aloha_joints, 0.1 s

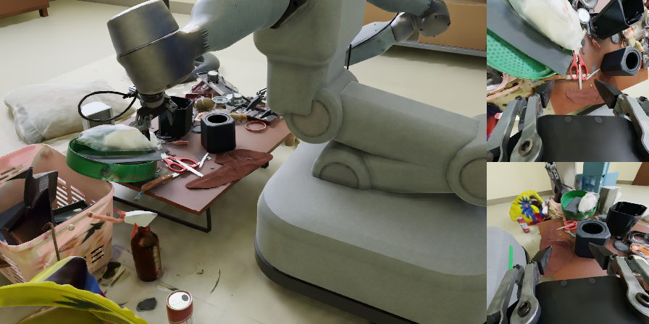R joints -120 54 41 121 13 12 -47, 191 -118 123, 41 81 -41, 89 -45 0, 74. L joints 18 -6 37 -129 -116 43 -28, 327 194 166, 22 -37 -90, -32 -90 29, 75. Camera -356 1030 709, 39 -76 -52, -89 -46 0
[0.321, -0.100, 0.645, -2.258, -2.030, 0.755, -0.492, 0.74, -2.102, 0.949, 0.717, 2.104, 0.222, 0.201, -0.818, 0.73]

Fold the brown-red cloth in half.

[-0.307, -0.156, 1.342, -2.238, -2.105, 0.757, -0.532, 0.51, -2.029, 0.947, 0.628, 2.074, 0.169, 0.197, -0.821, 0.53]
